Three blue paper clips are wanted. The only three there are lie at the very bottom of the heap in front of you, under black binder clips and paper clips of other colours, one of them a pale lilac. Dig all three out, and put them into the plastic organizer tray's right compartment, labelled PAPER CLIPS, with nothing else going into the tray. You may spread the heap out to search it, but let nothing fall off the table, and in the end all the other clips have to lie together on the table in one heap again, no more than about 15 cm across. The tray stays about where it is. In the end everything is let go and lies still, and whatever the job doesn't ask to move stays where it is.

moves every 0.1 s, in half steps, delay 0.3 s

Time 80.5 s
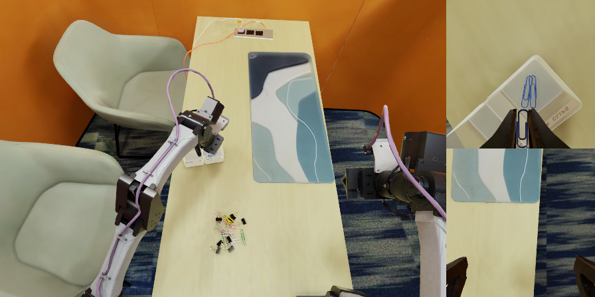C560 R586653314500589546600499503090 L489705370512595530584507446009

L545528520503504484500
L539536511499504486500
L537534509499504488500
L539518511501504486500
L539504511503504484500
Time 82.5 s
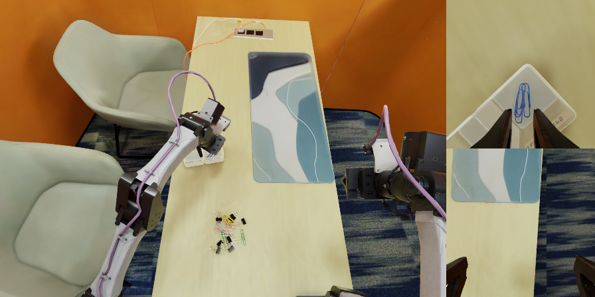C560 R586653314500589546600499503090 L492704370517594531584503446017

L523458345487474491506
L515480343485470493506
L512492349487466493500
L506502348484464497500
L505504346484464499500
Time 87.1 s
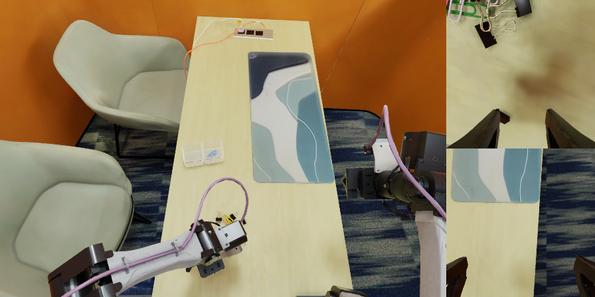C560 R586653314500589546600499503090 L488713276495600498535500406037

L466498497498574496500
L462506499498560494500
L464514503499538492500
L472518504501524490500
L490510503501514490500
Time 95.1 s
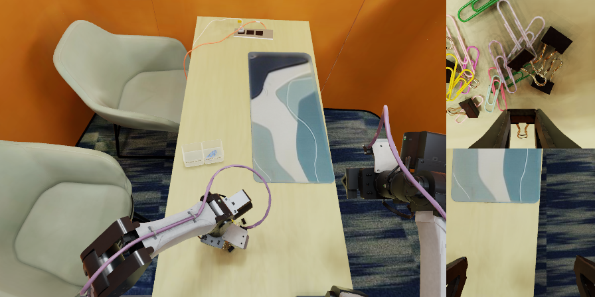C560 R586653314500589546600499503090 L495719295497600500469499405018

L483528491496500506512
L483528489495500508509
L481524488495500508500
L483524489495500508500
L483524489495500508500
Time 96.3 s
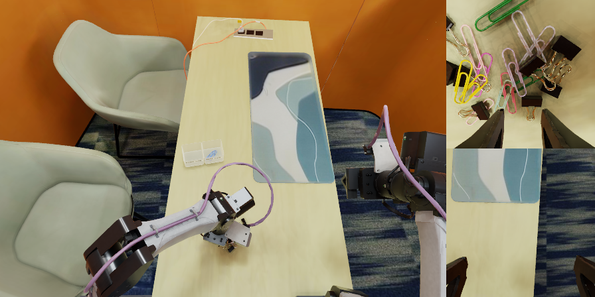C560 R586653314500589546600499503090 L499715297500600502470502405030

L580518484489472517506
L555552484488478519507
L539570487489482517505
L517578487491490515505
L507576489493492511500
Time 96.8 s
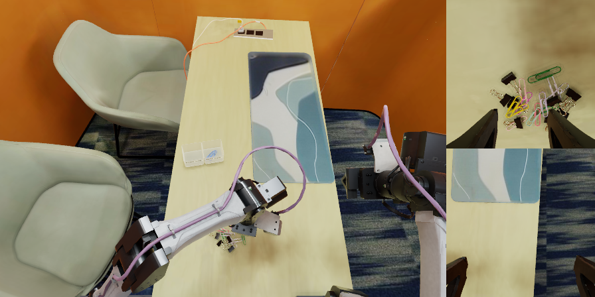C560 R586653314500589546600499503090 L520704300504600504478505403041

L501552490495494510500
L503534492498496506500
L499528492498498506500
L499524492
L499524492
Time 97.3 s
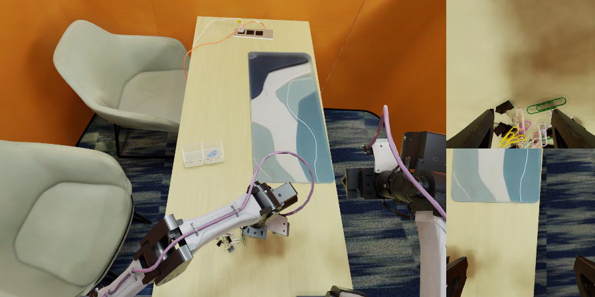C560 R586653314500589546600499503090 L524713300499600501483500401046

L499524492
L499524492
L499524492
L497522494
L498516496
L498508498
L498504498
hold
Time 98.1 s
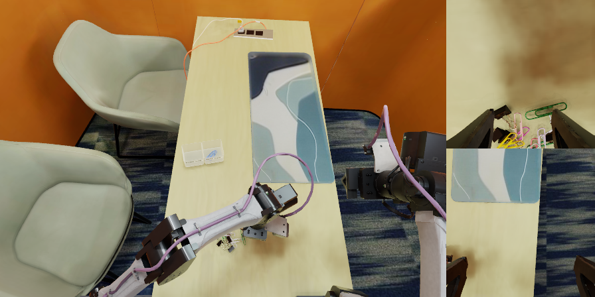C560 R586653314500589546600499503090 L524715299498600500484499401046

L498502498
hold
L498504500
L498502500
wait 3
L498502500
L498514500
L498526500502500500500
L496536498502500500508
L492542495502500502508
L496534498502500500505
L500528502
L502526504
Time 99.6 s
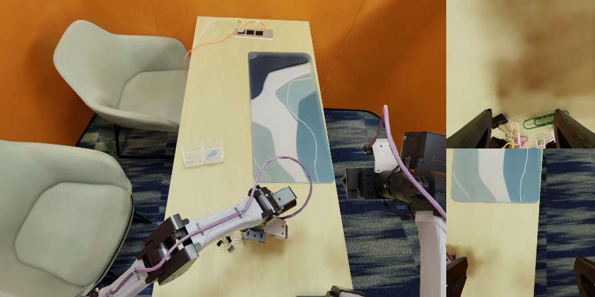C560 R586653314500589546600499503090 L524719299497600499484499401052

L500528504
L485508513504500498500
L470488518504502496500
L457488517
L447490516
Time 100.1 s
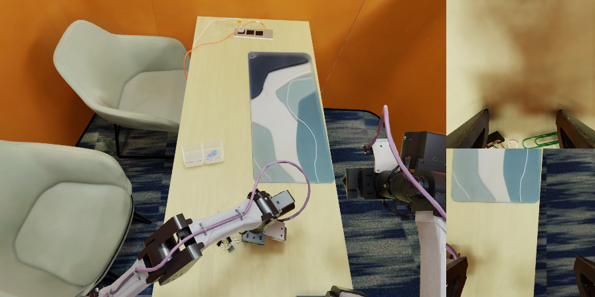C560 R586653314500589546600499503090 L524724299498600500484499401054

L439490513502502502500
L435490509502502506500
L460466503
L486440501502500504500
L500416500
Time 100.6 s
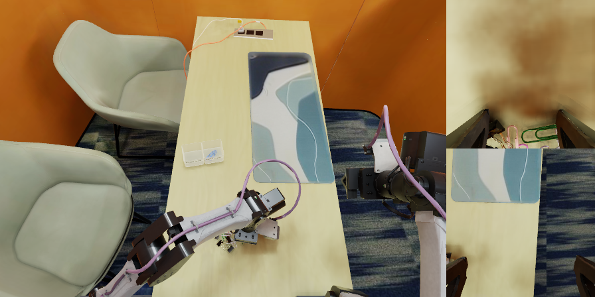C560 R586653314500589546600499503090 L519724299500600499484499401054

L510396501
L502402506506496497500
L488410505506492498500
L452426504508476499505
L427432506510462499505
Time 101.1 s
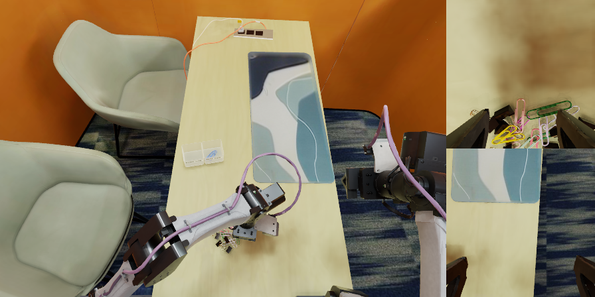C560 R586653314500589546600499503090 L518716300499600500484500401054

L391428509514444495508
L372426522519428492506
L361420533523418486509
L363416537526414482506
L362416539528412478509
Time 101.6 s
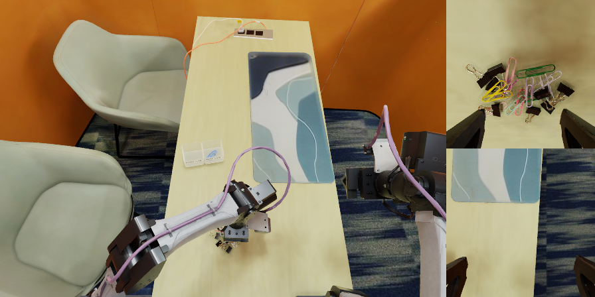C560 R586653314500589546600499503090 L506707298497600500502500400062

L361420535526410478506
L357424532524412476509
L357426528522412476506
L364432525520420478508
L374438520518426477506
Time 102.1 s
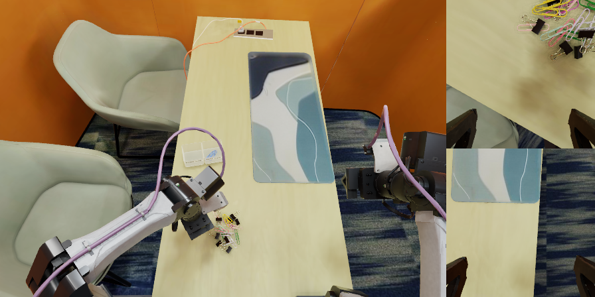C560 R586653314500589546600499503090 L477693303503599511554508416076

L393450511514438481506
L405460504510448481500
L428466492505462482500
L443472481503470482500
L471482486503484490500
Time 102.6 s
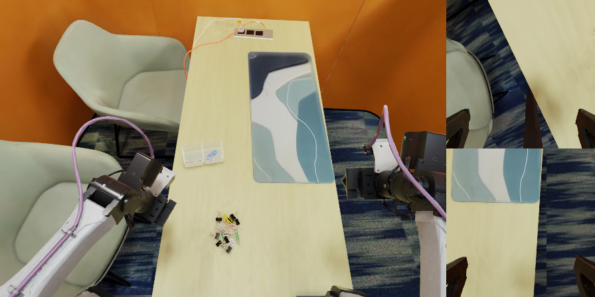C560 R586653314500589546600499503090 L451681309507596526589505455087

L488494495502492496500
L498498500
hold
hold
L498496502
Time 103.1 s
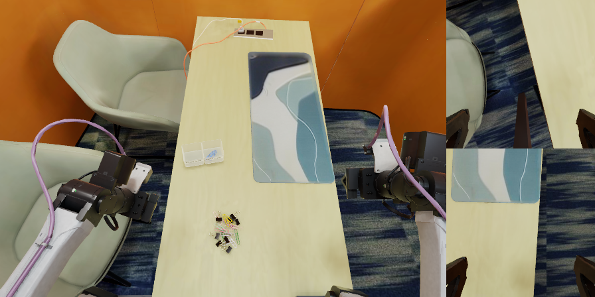C560 R586653314500589546600499503090 L443677308509595528595500470087

L498496502
L498496502
L498496502
L498496502
L498496502
L498496502
L498496502
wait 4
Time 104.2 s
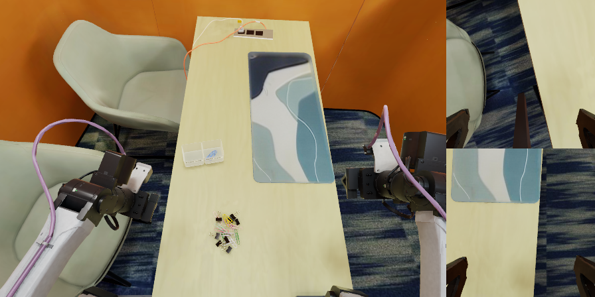C560 R586653314500589546600499503090 L443677309510595529595499470087

hold
hold
hold
hold
hold
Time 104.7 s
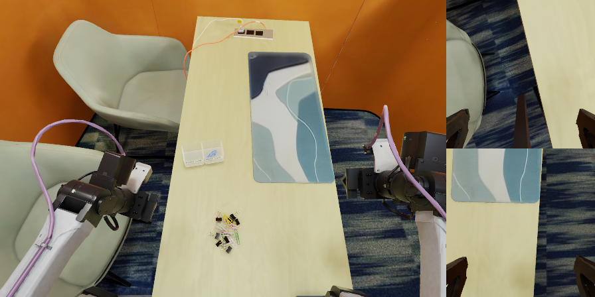C560 R586653314500589546600499503090 L443677309510595529595499470087

hold
hold
hold
hold
hold
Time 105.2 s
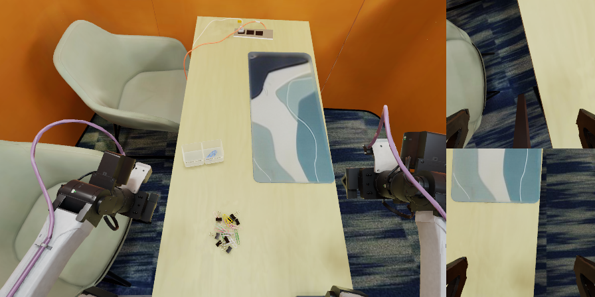C560 R586653314500589546600499503090 L443677309510595529595499470087

hold
hold
hold
hold
hold
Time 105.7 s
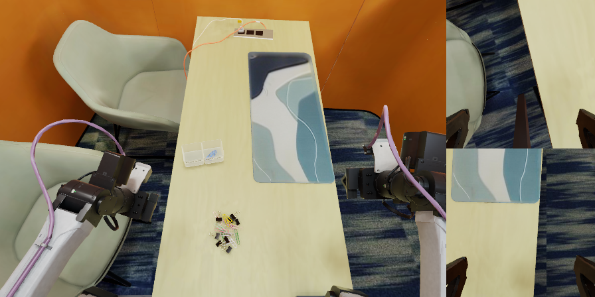C560 R586653314500589546600499503090 L443677309510595529595499470087

done
